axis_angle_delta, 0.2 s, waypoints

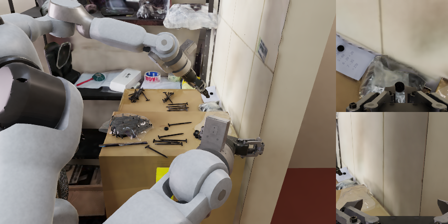R 425 -334 198, 93 28 -24, 28 -96 -1, 102. L 720 -21 90, 64 -18 -75, -26 -97 1, 14. Camera -141 -630 595, 63 60 -49, 69 -72 1

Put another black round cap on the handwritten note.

left position: 3.0 2.3 -0.6; rotation: -0.25 -0.86 -0.44 1.3; gripper: 0.0
